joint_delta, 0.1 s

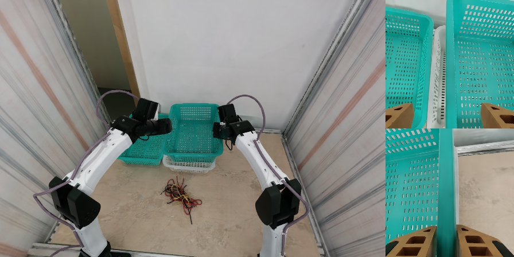R joints 23 114 115 -50 7 24, 502 -127 252, 66 13 -74, -1 -98 -18, 13. L joints -22 102 109 -50 -6 -26, 464 137 301, 71 -17 -68, 0 -97 25, 58. Camera -89 -36 880, 69 4 -72, 7 -100 1

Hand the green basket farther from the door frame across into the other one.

R501492503517501507487 L500529485553500501499
